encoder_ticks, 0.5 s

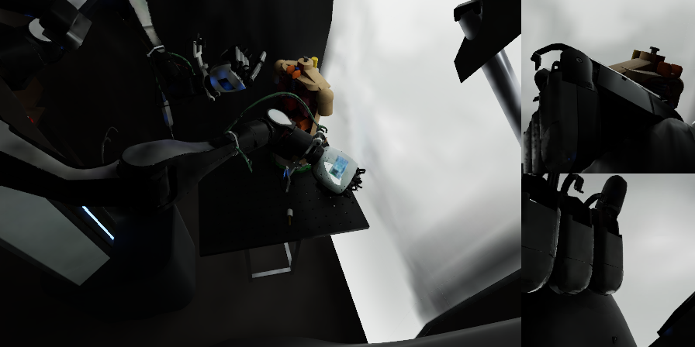R joints -14 -93 99 -74 -67 61, 635 -164 86, 68 56 -48, -61 79 6, 79, tips 46 133 77, 52 28 83, 28 80 14, 41 79 -2, 54 79 -14. L joints 43 -60 48 -22 -70 -162, 491 199 265, 84 52 -16, 54 -78 31, 76, tips 35 -126 76, 36 -24 80, 23 -73 15, 37 -72 0, 52 -72 -12. Camera 352 -564 630, 14 64 -76, 97 -23 -2
1893,995,3180,1200,1283,2744,79,46,133,77,52,28,83,28,80,14,41,79,-2,54,79,-14,2539,1366,2599,1797,1253,210,76,35,-126,76,36,-24,80,23,-73,15,37,-72,0,52,-72,-12

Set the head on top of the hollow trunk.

1837,887,3342,1186,1342,2788,90,44,138,77,52,23,83,28,80,14,41,79,-2,54,79,-14,2539,1366,2599,1797,1253,210,81,35,-125,76,37,-25,80,23,-73,15,37,-72,0,53,-72,-12
